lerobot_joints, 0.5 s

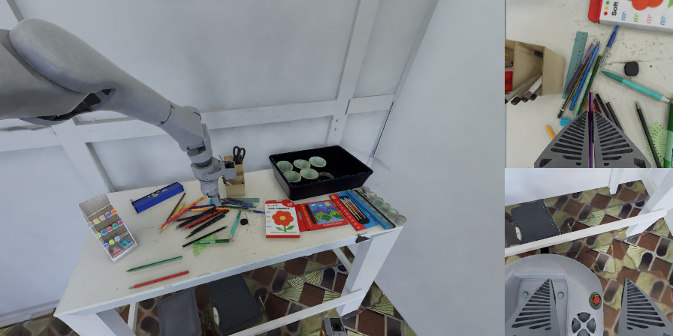R joints -82 1 -1 -102 0 -54 0, 242 -213 -280, 26 2 -96, 1 -100 -2, 119. L joints -58 15 149 -74 -78 27 -27, 634 158 54, 19 -7 -98, -96 -20 -18, 5. Base. Camera 55 23 647, 81 0 -59, -1 -100 -1
{"right_j1.pos": -82.1, "right_j2.pos": 0.6, "right_j3.pos": -1.0, "right_j4.pos": -101.9, "right_j5.pos": 0.1, "right_j6.pos": -54.4, "right_j7.pos": 0.0, "right_grip.pos": 99, "left_j1.pos": -58.3, "left_j2.pos": 15.3, "left_j3.pos": 148.9, "left_j4.pos": -74.1, "left_j5.pos": -77.9, "left_j6.pos": 26.6, "left_j7.pos": -27.4, "left_grip.pos": 4, "forward.pos": 0.0, "left.pos": 0.0, "turn_left.pos": 0.0}

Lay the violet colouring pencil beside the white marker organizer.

{"right_j1.pos": -82.1, "right_j2.pos": 0.6, "right_j3.pos": -1.0, "right_j4.pos": -101.9, "right_j5.pos": 0.1, "right_j6.pos": -54.4, "right_j7.pos": 0.0, "right_grip.pos": 99, "left_j1.pos": -60.8, "left_j2.pos": 30.8, "left_j3.pos": 149.9, "left_j4.pos": -80.6, "left_j5.pos": -67.8, "left_j6.pos": 25.2, "left_j7.pos": -40.0, "left_grip.pos": 0, "forward.pos": -0.1, "left.pos": 0.1, "turn_left.pos": 0.0}
